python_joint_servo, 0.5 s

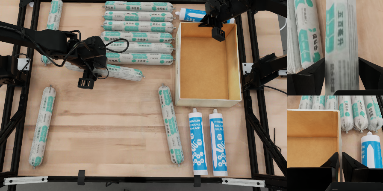R joints -60 78 44 -33 -32 -53, 201 -244 102, 2 63 -78, 100 -3 1, 3. L joints 6 89 48 -27 -1 16, 31 133 59, 6 -38 -92, -98 15 -13, 44. Camera -295 -23 915, 25 -1 -97, 1 -100 1
right.servo_j([-1.050, 1.363, 0.761, -0.576, -0.566, -0.927])
right.gripper.move(0.003)
left.servo_j([0.105, 1.545, 0.836, -0.475, -0.023, 0.277])
left.gripper.move(0.044)

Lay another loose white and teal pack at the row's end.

right.gripper.move(0.000)
left.servo_j([0.132, 1.453, 0.695, -0.402, -0.063, 0.173])
left.gripper.move(0.000)
